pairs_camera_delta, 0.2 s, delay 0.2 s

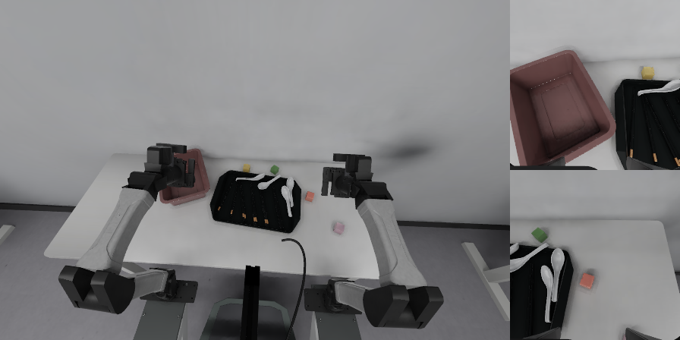R 296 81 765, 2 -9 100, 100 5 -1, 74. L -271 39 778, 9 -16 98, 99 10 -7, 69. Camera 883, 2 -62 -78

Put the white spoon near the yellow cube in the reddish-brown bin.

R: position x=-19 y=+84 z=+24 rotation rx=-25.7 ry=-2.3 rz=-3.3 | L: position x=+54 y=-3 z=+50 rotation rx=-1.7 ry=+2.7 rz=+9.2 grip=-8
